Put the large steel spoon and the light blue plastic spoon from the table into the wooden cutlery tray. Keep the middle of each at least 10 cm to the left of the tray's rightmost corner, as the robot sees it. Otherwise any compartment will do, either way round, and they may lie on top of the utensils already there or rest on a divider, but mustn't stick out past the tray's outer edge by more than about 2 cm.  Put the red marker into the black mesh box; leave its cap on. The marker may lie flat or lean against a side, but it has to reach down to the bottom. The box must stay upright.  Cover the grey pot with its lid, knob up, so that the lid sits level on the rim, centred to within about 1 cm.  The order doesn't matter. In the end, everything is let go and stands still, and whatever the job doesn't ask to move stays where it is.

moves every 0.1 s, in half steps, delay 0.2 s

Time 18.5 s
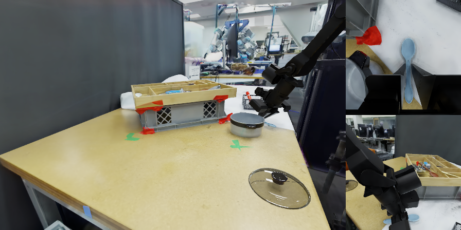C520 R596577423471589535592515537010

R501460504500498500491
R498426517504492499491
R495396532512490499491
R482378539516482498491
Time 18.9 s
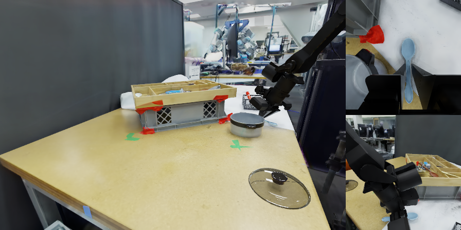C520 R596573422471590532591515538010

R473374543518476498491
R457376547522470497491
R443382546524466499491
R424396546526462498491
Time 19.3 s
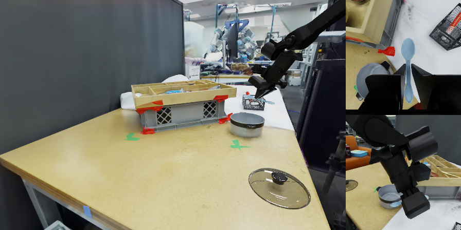C520 R591550430467587537585510552010

R411404543526458498491
R394426540529454500491
R386442538529452502491
R376470534530450504491
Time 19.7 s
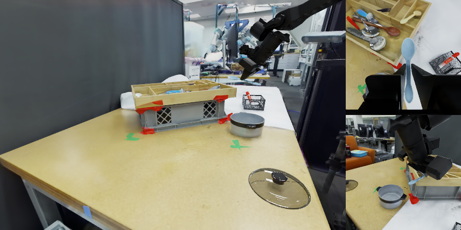C520 R575531439457581540567499574010

R376486530530450504492
R389516525525458503492
R405532523521464503491
R435536519515476503492
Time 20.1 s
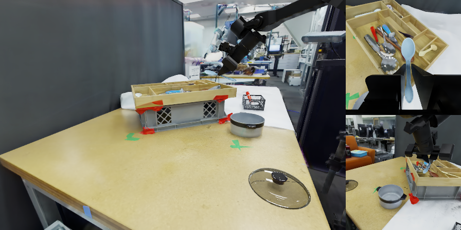C520 R550528445442573537538484591010

R458532515511486502492
R476524512507492503492
R484518510504496501492
R490512508
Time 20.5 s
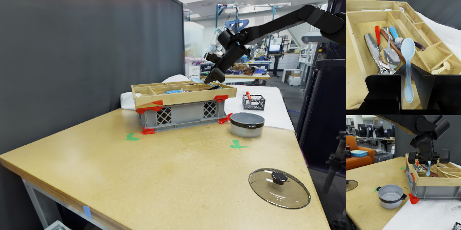C520 R537537448436570532523477595010

R494510508
R497504505502500502520
R499498504502500502520
R501492506502500502517
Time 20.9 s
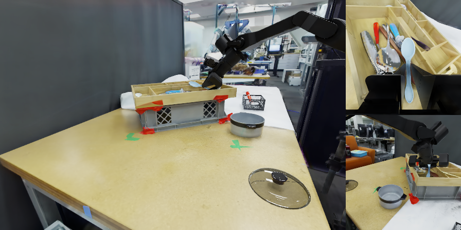C520 R535541448436570532522477595010

R501490506
R501492504
R500492502
R503494503
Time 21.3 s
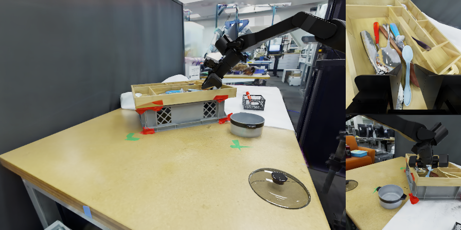C520 R535541448435569532522477595027

R503498503
hold
hold
hold
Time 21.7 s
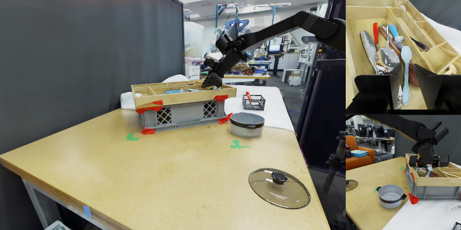C520 R536541449435569532522476595027

hold
R508486480
R516474462500500498500
R524464425497502495500
R528462397494502491500
R530472376489502488506
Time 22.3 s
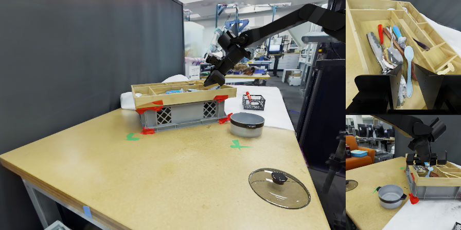C520 R538537443436570532522476595027

R528476371488502484506
R526496367483504477507
R523510366479506472500
R520534368477504468507
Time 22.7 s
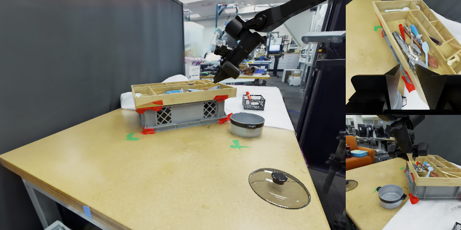C520 R543531419443578528521481596033

R519548373478504468505
R519562375481502471507
R520562379484502475505
R520558379485502481507
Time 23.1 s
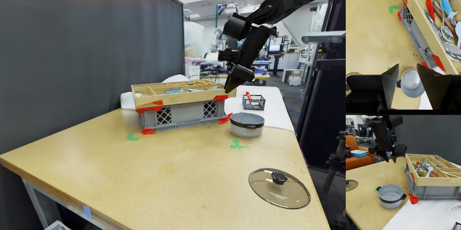C520 R546537392462591516520491598041

R521556376488502482505
R523554374490502484507
R523552376491502486505
R523550376493500489507
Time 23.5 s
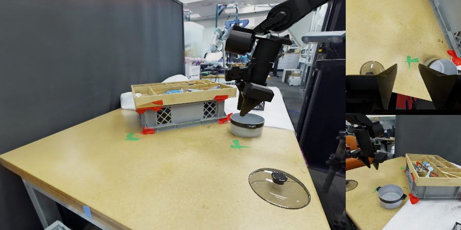C520 R550549367475597507520498598049

R523550376494500491505
R522548388496500493500
R519544401496502493500
R513538429
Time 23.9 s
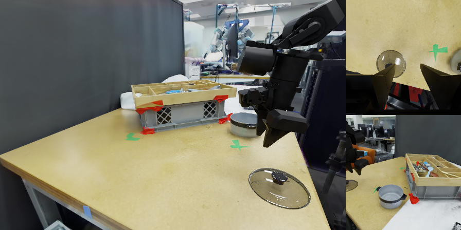C520 R555559342483599502520501598057

R507534451
R503520479
R501508494
hold
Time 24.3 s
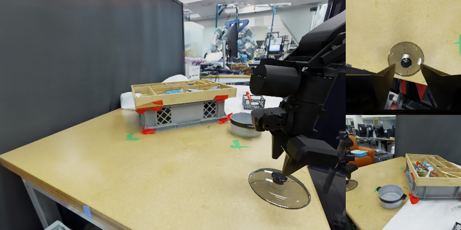C520 R557566329486599501521502598057

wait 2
R502514500
R505530503
R503534503
R502530502
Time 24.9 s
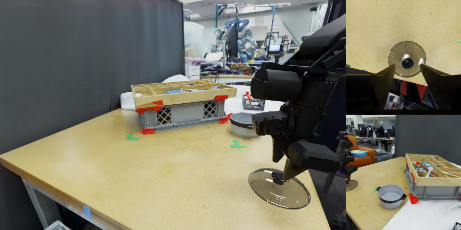C520 R557569328486599501521502598057

R498522500
R500520500
R498512500498500500460
R502506502498500498460
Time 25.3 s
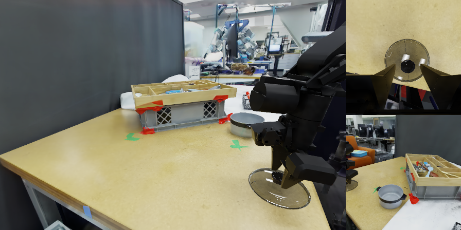C520 R558574329486599502521502598057

R500500500500500500460
R500500500500498500474
R500502500500500500475
R498500498500500500475
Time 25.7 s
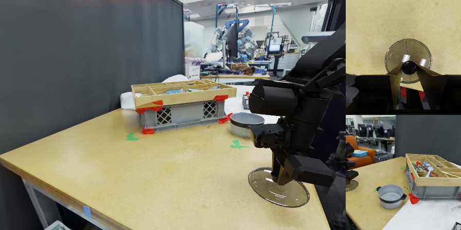C520 R558575329486599501521502598027

hold
hold
hold
hold
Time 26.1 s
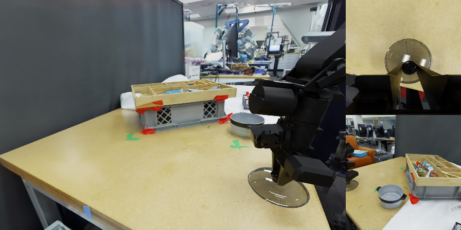C520 R558575329486599501521502598027

R500480510
R502460520500502500490
R505434550500508500490
R508420574500512500490
R507412597500518502490
R511414602500520500490
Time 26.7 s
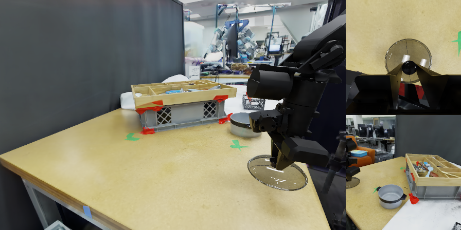C520 R558566336487599501524502597027

R511420612500524500490
R510426617500524500490
R511440623500526500490
R514450626500526500490
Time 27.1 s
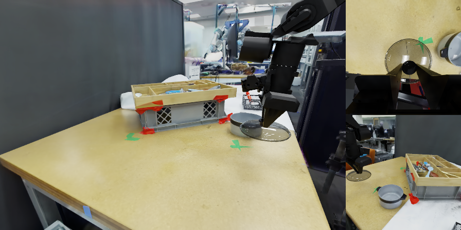C520 R560550357487599504539502592027

R517472631500526500490
R520488635500524502490
R521512622500520500490
R522524608500516500490
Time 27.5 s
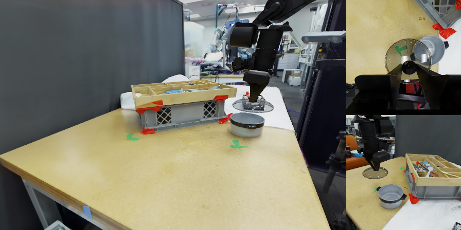C520 R564542383488599506555502584027

R519534574500508500490
R512538546500504500490
R506524519
R501508504
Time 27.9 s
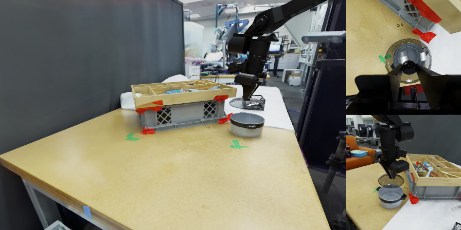C520 R568547402488599507563502578027

hold
hold
hold
hold
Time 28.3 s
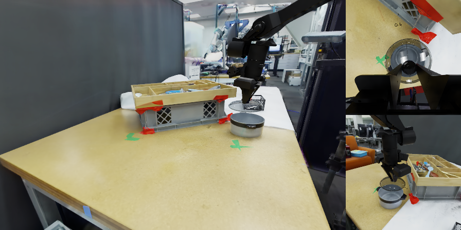C520 R569550404489599507563502578027

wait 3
R506518499503500505490
R513538495508500510490
R513542495508500510490
R509536494506498507490
R506528499
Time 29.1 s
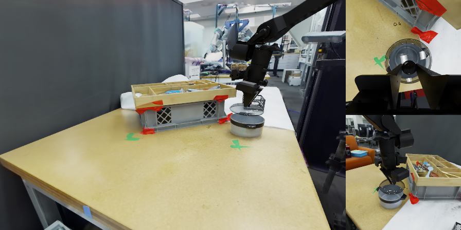C520 R570554403484598510563502577027

R503526497
R503514497
R505508495
R503504497497500497490
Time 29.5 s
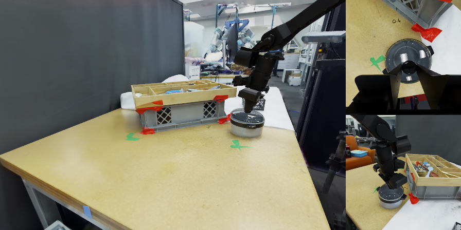C520 R571559402482598512563502578027

R503506497497500495490
R502504500
hold
hold
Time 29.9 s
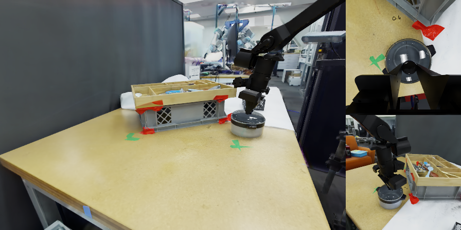C520 R572560402483598510563502578027

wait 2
R500500500500500500527
R500500500500500500527
R500500498500500500525
hold
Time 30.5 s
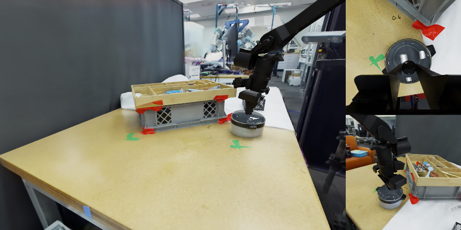C520 R572560402484598510563502578038

R504484499
R503468497
R506442492503500503500
R511426487505500505500
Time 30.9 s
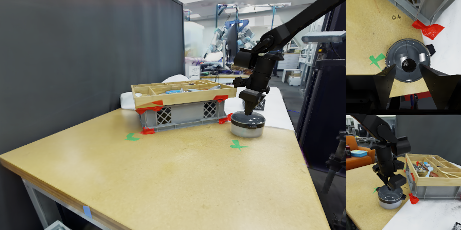C520 R572558402484598510563502578052

R518414478508500508500
R522412470511500512500
R522434470509500512500
R521456475508500510500
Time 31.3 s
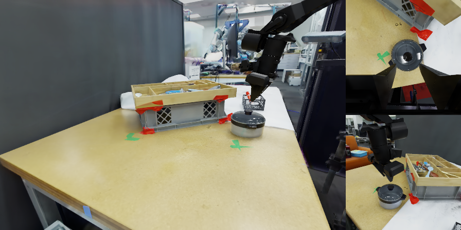C520 R575543398480597514563501578052

R511478487506500507500
R503492495
hold
hold
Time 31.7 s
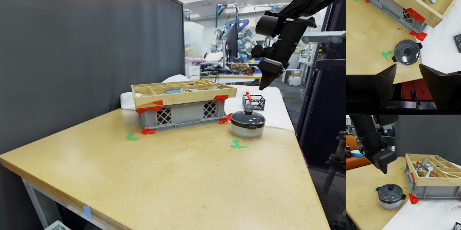C520 R578535395474595519563501578052

hold
hold
hold
hold
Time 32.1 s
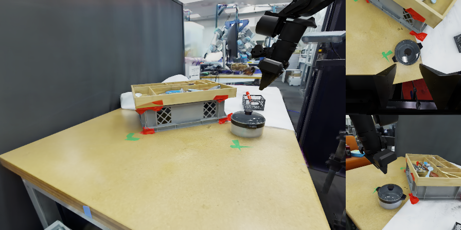C520 R578535395474595519563501578052

hold
hold
hold
hold
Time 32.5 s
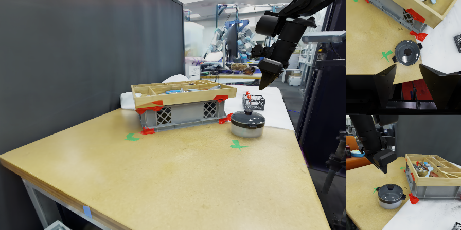C520 R578535395474595519563501578052

hold
hold
hold
hold
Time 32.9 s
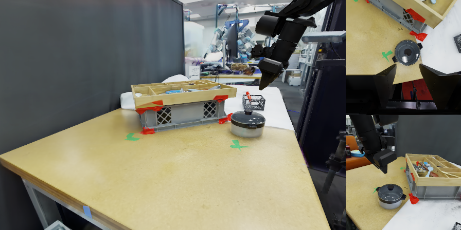C520 R578535395474594520563501578052

done
